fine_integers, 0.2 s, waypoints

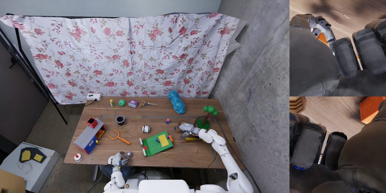R 518 -227 95, -6 25 -97, -96 -27 -1, 77, tips -68 -125 231, -66 -216 231, -26 -142 131, -7 -150 124, 12 -154 121. L 355 202 39, 34 -50 -80, 63 75 -20, 19, tips -51 151 225, -52 180 226, -20 146 129, -1 149 124, 18 153 119. Camera -65 66 1251, 66 -1 -75, 0 -100 0
51755,-22685,9453,-23574,17917,2993,7737,-6782,-12470,23130,-6643,-21558,23088,-2560,-14248,13087,-689,-15034,12372,1219,-15444,12074,35483,20156,3929,8107,24506,-5241,1928,-5114,15060,22491,-5239,17977,22596,-2040,14568,12922,-107,14891,12364,1801,15336,11855

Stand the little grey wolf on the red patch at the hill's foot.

51757,-22683,9459,-23567,17906,2983,8043,-6781,-12486,23131,-6633,-21531,23092,-2559,-14245,13091,-691,-15037,12369,1219,-15444,12074,35610,20143,4635,8139,24428,-5202,0,-5137,15006,22511,-5214,17910,22579,-2040,14567,12923,-107,14891,12363,1801,15336,11855
